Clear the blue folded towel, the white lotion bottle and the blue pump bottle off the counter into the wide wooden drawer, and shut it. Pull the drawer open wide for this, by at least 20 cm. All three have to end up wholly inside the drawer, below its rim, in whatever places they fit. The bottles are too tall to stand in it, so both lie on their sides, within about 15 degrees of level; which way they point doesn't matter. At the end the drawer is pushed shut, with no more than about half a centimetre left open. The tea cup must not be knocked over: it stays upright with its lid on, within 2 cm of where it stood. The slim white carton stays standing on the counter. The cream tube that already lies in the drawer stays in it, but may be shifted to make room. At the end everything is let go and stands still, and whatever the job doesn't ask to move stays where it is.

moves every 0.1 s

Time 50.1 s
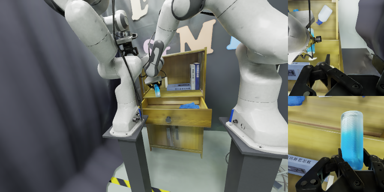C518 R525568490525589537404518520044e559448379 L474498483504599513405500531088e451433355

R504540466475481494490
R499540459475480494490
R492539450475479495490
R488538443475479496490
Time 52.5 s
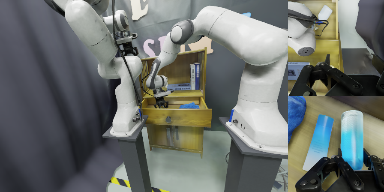C518 R529616457511592462401505484044e566471409 L474498483504599514405500531088e451433355

R500503501
R501502501
R501502501
R501502501
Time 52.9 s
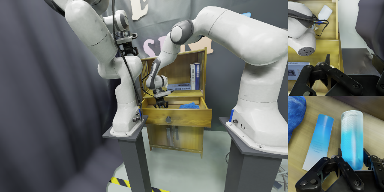C518 R529616457511592462402505483044e566471409 L474498483504599514405500531088e451433355

R501502501501501500516
R501502501501501500516
R499491502501501500516
R498480502501501501510
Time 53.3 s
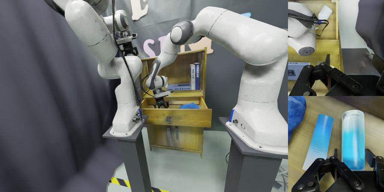C518 R529617457511592462401506484060e566471409 L474498483504599514405500531088e451433355

R496468502504502501500
R496459500506503501500
R497450494511505501500
R499445487515506501500
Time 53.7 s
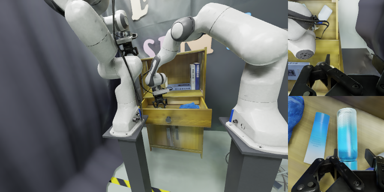C518 R526610461509594468401505488060e567466406 L474498483504599513405500531088e451433355

R501442475522509501500
R503440466527511502500
R506442456529512502500
R509444449528513502500
